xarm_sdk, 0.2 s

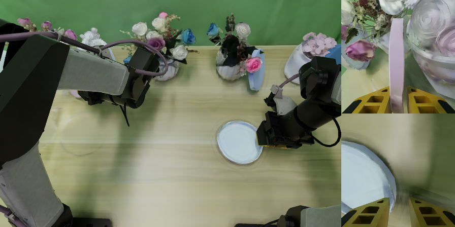R 220 -227 20, -2 26 -97, 0 -97 -26, 20. L 354 239 62, 44 81 -39, 64 -58 -50, 12. Camera -5 -4 575, 47 3 -88, 3 -100 -1
right.set_servo_cartesian([219.9, -226.6, 20.4, -165.2, 1.1, 0.3])
right.set_gripper_position(178)
left.set_servo_cartesian([354.3, 239.3, 62.4, -127.7, -50.8, 2.7])
left.set_gripper_position(112)

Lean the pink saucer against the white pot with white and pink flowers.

right.set_servo_cartesian([221.5, -221.2, 17.0, -165.0, 0.9, 0.2])
right.set_gripper_position(184)
left.set_servo_cartesian([364.9, 231.9, 63.8, -130.9, -51.6, 5.2])
left.set_gripper_position(0)
